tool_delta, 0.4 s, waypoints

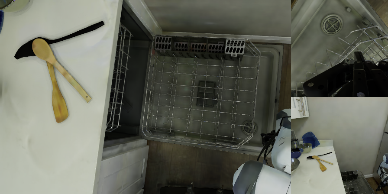R 195 1373 -58, -44 89 11, -76 -31 -57, 0. Camera 856, -25 96 9, 97 25 0

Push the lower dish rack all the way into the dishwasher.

R498494510501498499500
